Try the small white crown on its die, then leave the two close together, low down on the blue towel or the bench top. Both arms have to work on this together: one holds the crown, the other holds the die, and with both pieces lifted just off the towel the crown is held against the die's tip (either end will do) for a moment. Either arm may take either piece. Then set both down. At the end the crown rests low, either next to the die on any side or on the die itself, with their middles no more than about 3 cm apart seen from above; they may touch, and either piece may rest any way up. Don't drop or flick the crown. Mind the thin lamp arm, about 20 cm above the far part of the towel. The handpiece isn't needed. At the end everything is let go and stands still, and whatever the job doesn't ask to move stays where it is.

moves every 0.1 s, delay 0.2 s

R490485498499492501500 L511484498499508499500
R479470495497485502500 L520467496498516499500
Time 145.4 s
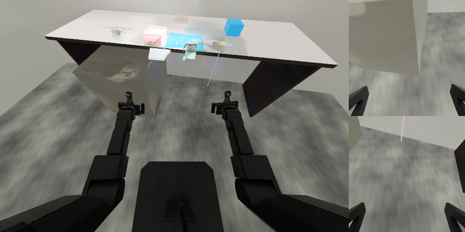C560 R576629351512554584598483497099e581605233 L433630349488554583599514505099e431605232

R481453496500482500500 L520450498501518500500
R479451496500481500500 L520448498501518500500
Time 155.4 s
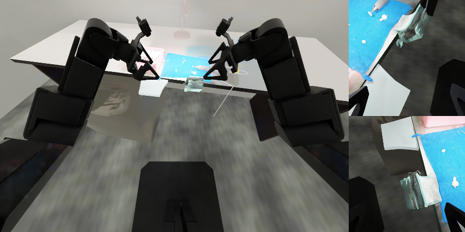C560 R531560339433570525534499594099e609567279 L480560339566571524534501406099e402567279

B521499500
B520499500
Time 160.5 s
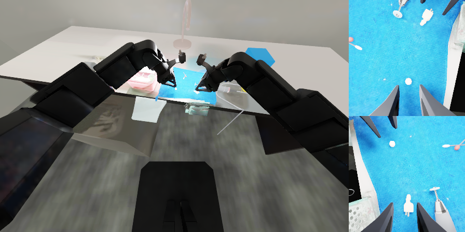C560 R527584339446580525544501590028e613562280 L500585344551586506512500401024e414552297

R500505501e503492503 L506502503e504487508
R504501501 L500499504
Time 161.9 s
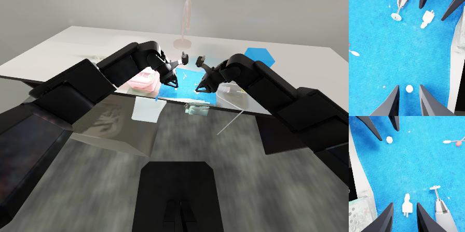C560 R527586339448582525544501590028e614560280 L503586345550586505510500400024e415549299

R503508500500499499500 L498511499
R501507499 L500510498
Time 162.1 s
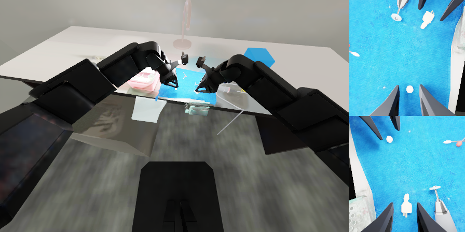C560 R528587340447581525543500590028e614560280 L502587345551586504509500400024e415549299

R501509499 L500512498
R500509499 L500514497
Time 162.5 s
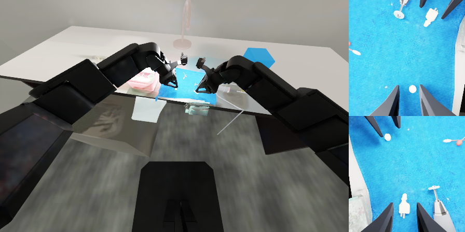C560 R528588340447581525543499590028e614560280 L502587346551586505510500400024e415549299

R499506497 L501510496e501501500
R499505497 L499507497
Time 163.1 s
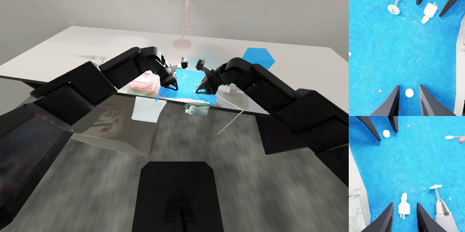C560 R528590340448581525543500590028e614561280 L503590345551586504509499400024e416549299

L500502499
L500502499
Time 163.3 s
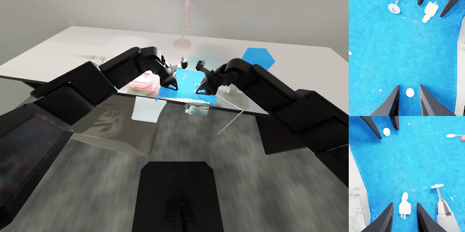C560 R528590340448582525543500590028e614561280 L502590345551586504509500400024e416549299

L500502499
L500502499
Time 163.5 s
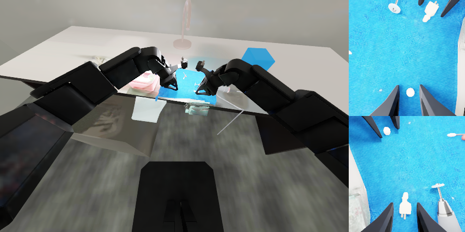C560 R528591340448582525543500590028e614561279 L502591345550586504509500400024e416549299

L500502499
hold
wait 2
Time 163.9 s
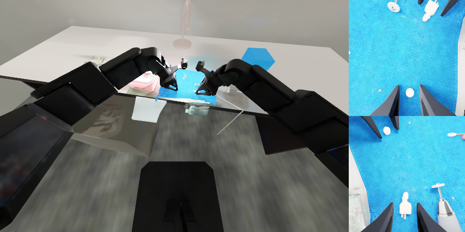C560 R528591340448582525543500590028e614561279 L502591345550586504509500400024e416550299

R500500500500500500480 L500500500500500500483
R500500500500500500480 L500500500500500500483
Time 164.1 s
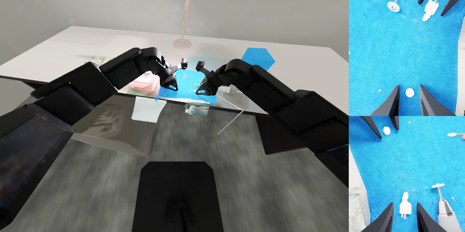C560 R528591340448582525543500590028e614561279 L502591345550586504509500400024e416550299

R500500500500500500491 L500500500500500500492
hold
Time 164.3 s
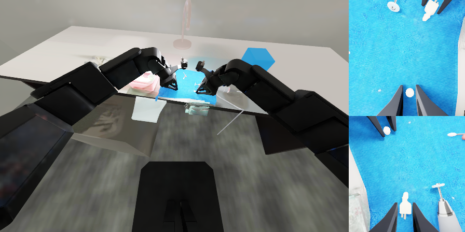C560 R528591340448582525543500590016e614561279 L502591345550586504509500400011e416550299

hold
hold
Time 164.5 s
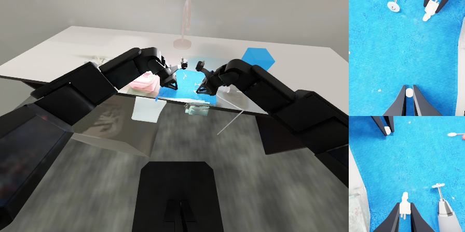C560 R528591340448582525543500590013e614561279 L502591345550586504509500400008e416550299

R498490500500499501505 L501491499500501499500
R497481500501498501500 L502482498500501498500
R493480500502495503500 L505479497501503494500
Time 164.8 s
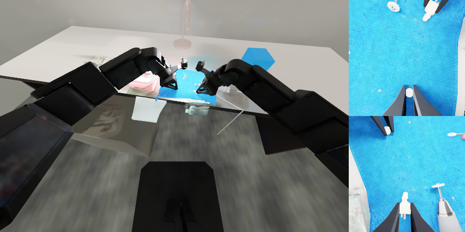C560 R528591339448582524543500590013e614561279 L502591345550587504509500400008e416550299

R490482500503494505500 L508480495502505492500
R486487499503492507500 L509481494501506488500
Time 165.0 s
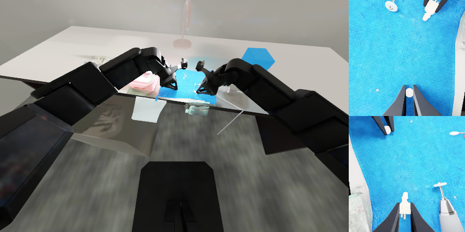C560 R528590339447582523541501591013e614561280 L503590344551586502508498400008e416550299

R483488498504490508500 L510483491501507486500
R486491502502494506500 L506489495500504490500
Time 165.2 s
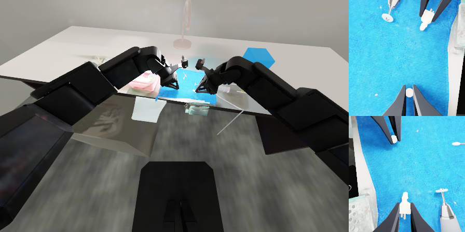C560 R526588338443580521536501593013e614560280 L505588343556583501504499400008e415550299

R488492503502495505500 L503496494499503492500
R487491502502495506500 L504496495500503492500
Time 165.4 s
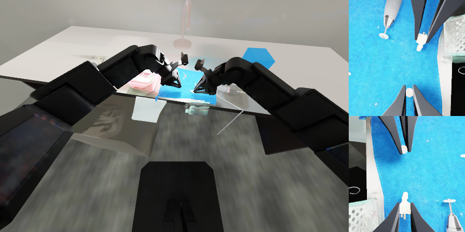C560 R523587337439577519530500596013e613560281 L507585341563578499499500400008e415550298

R489493502501495505500 L503496497500503493500
R489493501501495505500 L502497498500503494500
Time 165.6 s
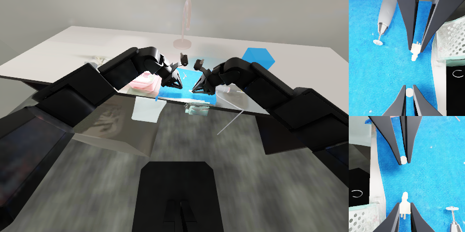C560 R521587337435574517525500597013e612561281 L509584339569573496495499400008e415552297

R490493502502496505500 L503497499499502494500
R492493502501497503500 L502498500499501496500
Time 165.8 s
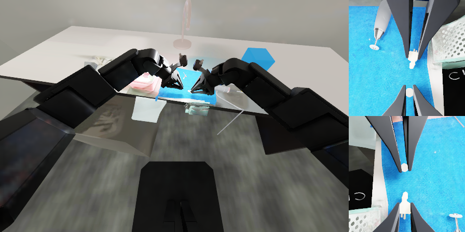C560 R520586336433573515522501598013e612561282 L509584338571571494493500400008e415553297

R492494502501498503500 L503498499500501496500
R491493502501497503500 L505496498500502495500
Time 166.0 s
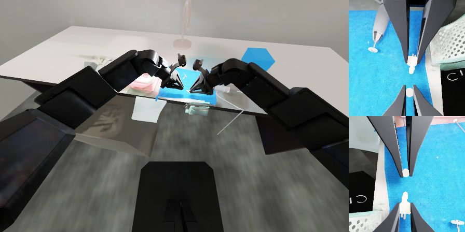C560 R518586336430571513519501598013e611561282 L509584338573568493491499400008e415553297

R492494501501497503500 L504497499500501497500
R495494503 L502497501
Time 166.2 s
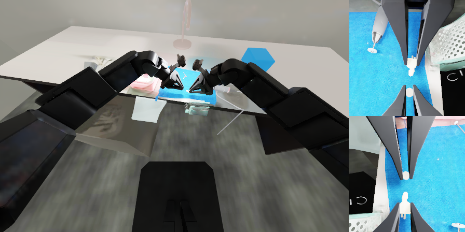C560 R518586336430570512518501598013e611561282 L510584337574566492490499400008e415554296

R497494503 L502496501
R497494502 L501496501
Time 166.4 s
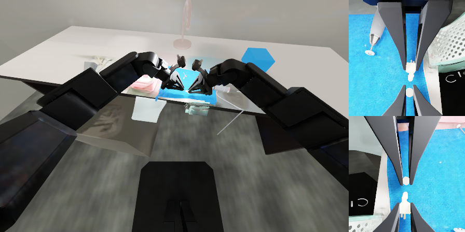C560 R517586336428569511517501599013e610561283 L510584337575566491489499401008e415555296

R496493502 L501496501
R497494502 L501497500
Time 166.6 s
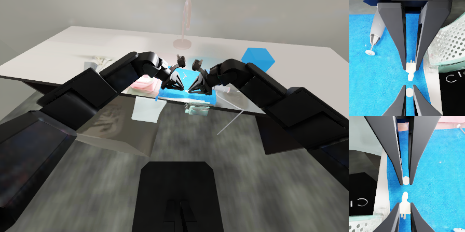C560 R517586336428569511516501599013e610561283 L510584337575565492489499401008e415555296

R497494502 L502498500
R498496501 L502498500
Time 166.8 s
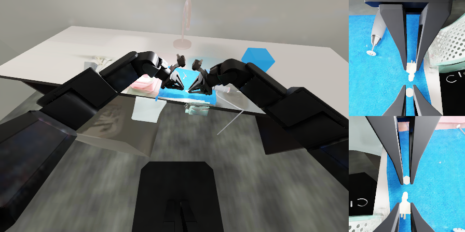C560 R517586336428569511516501599013e610561283 L510584337575565492490500401008e415555296

R499497501 L501498500
R499498501
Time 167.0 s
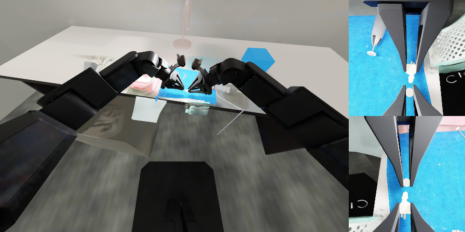C560 R516585336428569512516500599013e610561283 L510584337575565492490500401008e415555296

R500498501
hold
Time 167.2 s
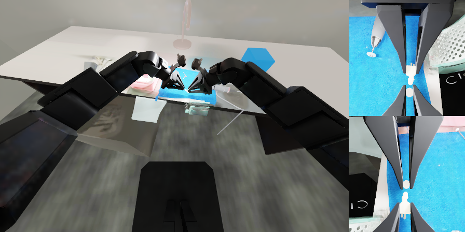C560 R516585336428568512516500599013e610561283 L510583337576565492489500401008e415555296

hold
hold
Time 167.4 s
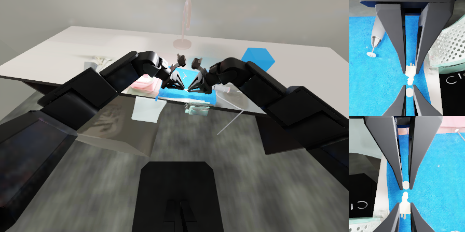C560 R516585336428568512516500599013e610561283 L510583337576565492489500401008e415555296

L500499500
L500500499
L501501499
L503501498
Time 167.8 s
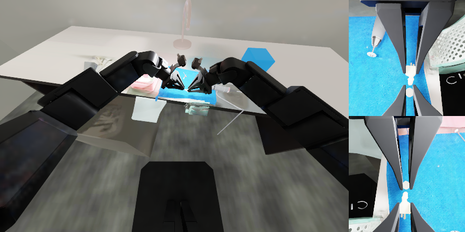C560 R516585336428568512516500599013e610561283 L511583337576565492490500401008e415555296

L505502498
L507502496
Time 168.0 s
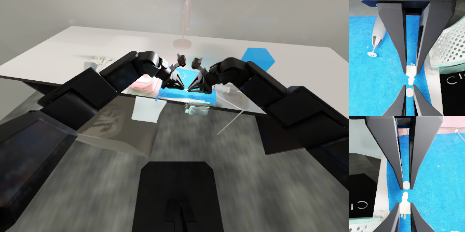C560 R516585336428568512516500599013e610561283 L511583338576565492490500400008e415555296

L506502496
L504503496
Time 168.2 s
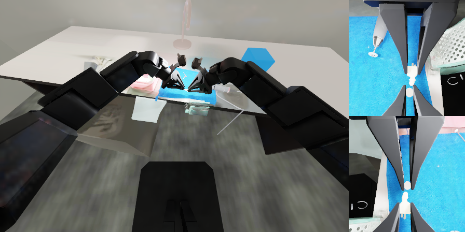C560 R516585336428568512516500599013e610561283 L511583338576565493491499400008e416555296

L502503496
L502503496
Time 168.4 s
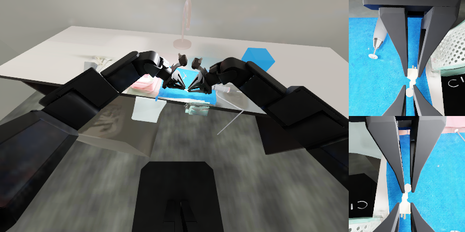C560 R516585336428568512516500599013e610561283 L512583338576565493491500400008e416555297

L502502496
L502502496
L502502496
L502501497
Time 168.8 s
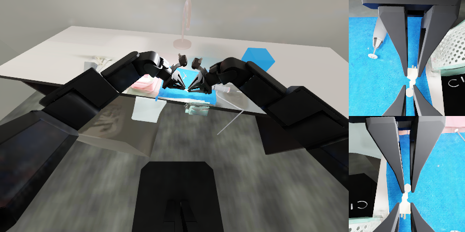C560 R516585336428568512516500599013e610561283 L512584338576565493491500400008e416555297

L502500497
L502500498
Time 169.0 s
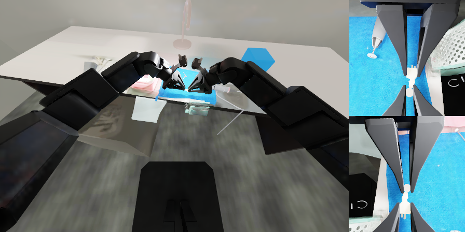C560 R516585336428568512516500599013e610561283 L512584338575565493491500400008e416555296

L502500498
L502499498
L502499498
L502499499
L502499499
L502499499
L502499499
L502499499
L502499499
L502499499
L502499499
R502501500 L497500500
R503501499 L492500501
R503505500 L491506503
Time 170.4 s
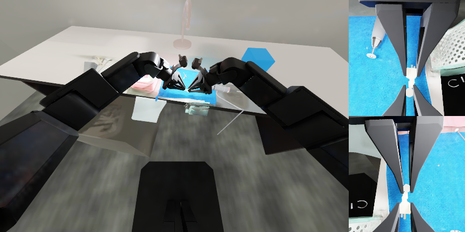C560 R516585336428568511516500599013e610561283 L512584337575565492490500400008e416555296

R502509499 L490512506
R501511498 L489513508499497502500
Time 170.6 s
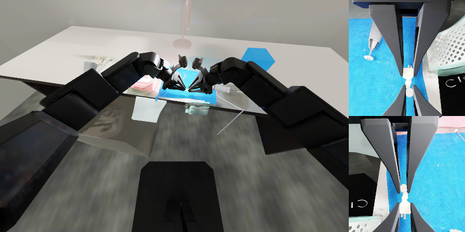C560 R516584336427568512516500599013e610561283 L512584336576564490488500401008e416556296

R502512498 L490514507499497502500
R502513499 L491515508499497503500
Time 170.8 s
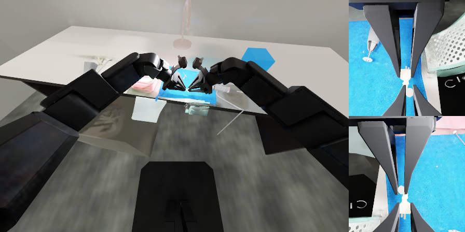C560 R516585337427567512516499599013e610561283 L512584336577563491487501401008e416556296

R501513499 L491515508499497503500
R501512499 L491514509499496503500
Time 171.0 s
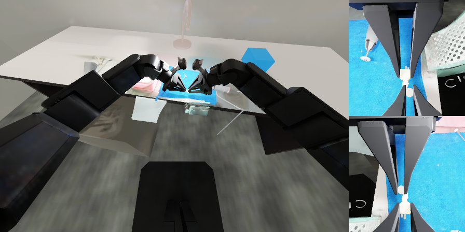C560 R517586337427567512516499599013e610562282 L512586336577563490487501401008e416557296

R500512498 L491513508498496503500
R500511498 L492513509499496503500
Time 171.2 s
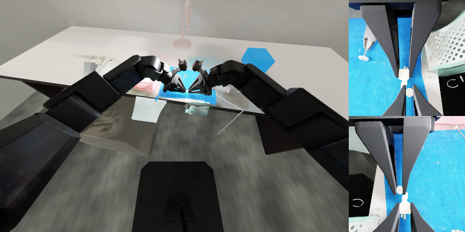C560 R517587337427567513516499599013e610562282 L513587335577563490486501401008e417557296

R500511497 L490510511499496503500
R499509496 L488508511499496503500
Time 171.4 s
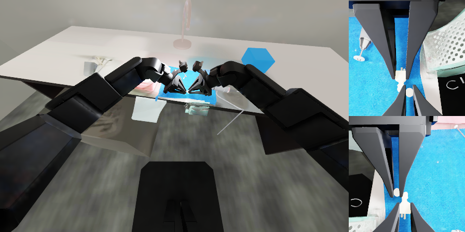C560 R517588337427567513516499599013e610562282 L513588335577563490486501401008e417558295

R498508496 L488507511499496502500
R498508496 L487506511499496502500
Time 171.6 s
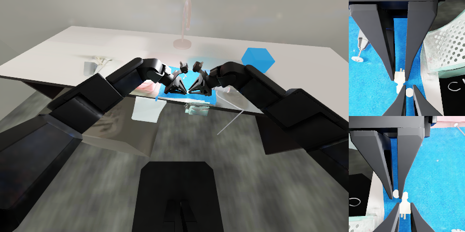C560 R517588337427567513517499599013e610562282 L514589335577563490486501401008e418559296

R498508496 L487507511499496503500
R499506497 L487506512499496503500
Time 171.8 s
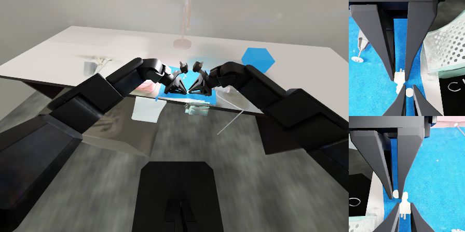C560 R517588337427567513517499599013e610562282 L514589335577563489486501401008e418559295

R499504497 L489504510500496502500
R499502497 L492502508500497502500
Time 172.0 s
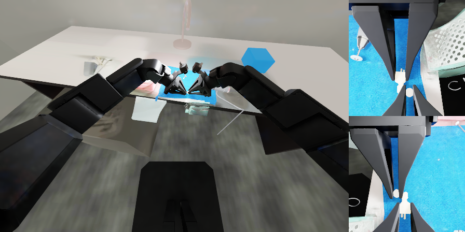C560 R517590337427567513517500599013e610563282 L513590335577563489486500401008e418559295

R499500498 L493501505
L497500502
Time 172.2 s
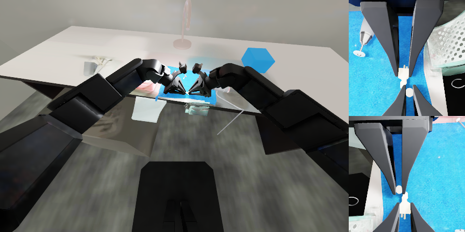C560 R517590337427568512517500599013e610563282 L512590337576564491489499401008e418559295

L497500501
L498500501
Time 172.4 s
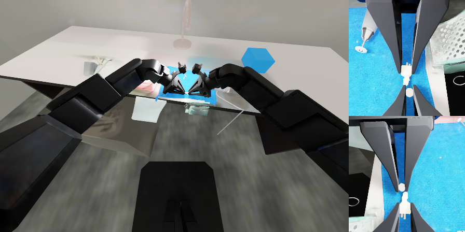C560 R517590337427568512517500599013e610563282 L512590337576564491489499401008e417559295

hold
hold
hold
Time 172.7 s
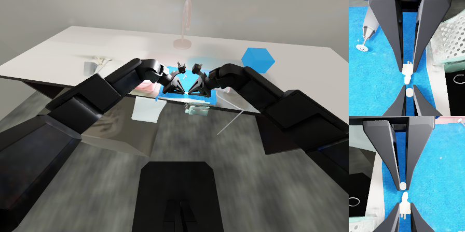C560 R517590337427568512517500599013e610563282 L511590337576564491489499401008e417559295

R500500500500501499514 L500500500500500500514
R500500500500501499513 L500499501500500500514
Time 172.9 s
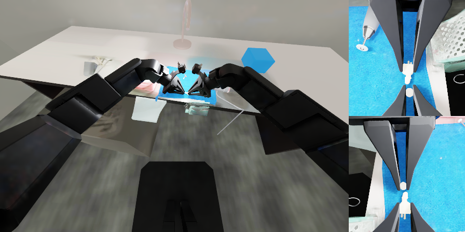C560 R517590337427568512517500599013e610563282 L511591337576564491489499401008e417559295

R500500500500500500509 L500499500500500499510
L502498499
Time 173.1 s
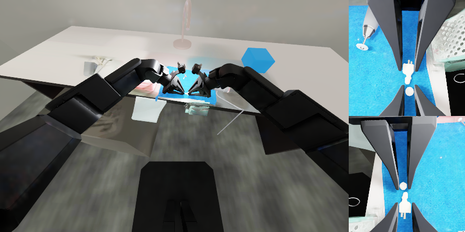C560 R517590336428568512517500599025e610563282 L511591337576565492490499401020e417559295

L502499499
L502499498
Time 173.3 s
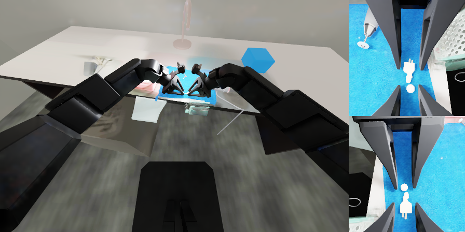C560 R517590336428568512517500599025e610563282 L511591337576565492490499401021e417559295

R501497501 L501496499
R502493501 L501492499
R503487500 L498486500
R505482500 L497479500
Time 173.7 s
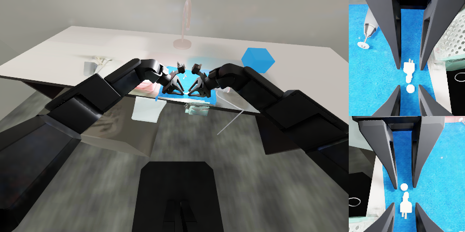C560 R517590336428568512517500599025e610563282 L511591337576565491490499401021e417558295

R512468501 L491469500
R521459502 L486462499
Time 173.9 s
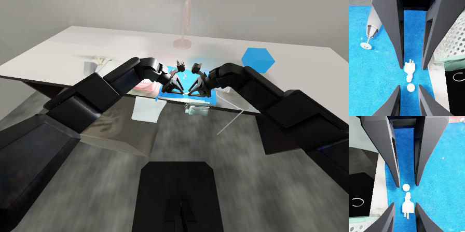C560 R516589336428568511517502599025e610563282 L510588338576565492491498400021e416557295

R529455502503501499500 L479458501
R532454501503501500500 L475458502
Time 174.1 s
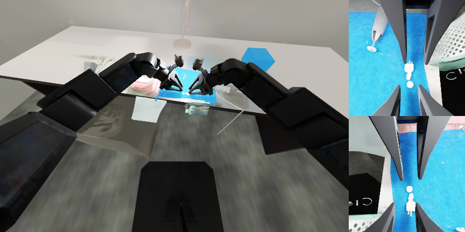C560 R519582334428569509516503599025e613559282 L507581338576564491490498400021e413553296

R522470502503501500500 L485475500
R511486503503502500500 L496491499
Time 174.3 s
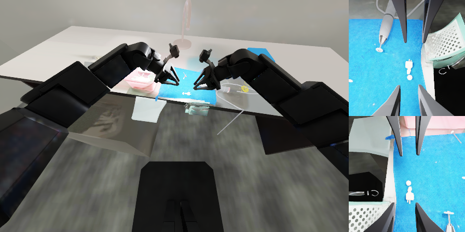C560 R524574334428568509515503599025e616555281 L501572339576564492491498400021e409548295

R502495501 L503500495
R501495500 L504501494
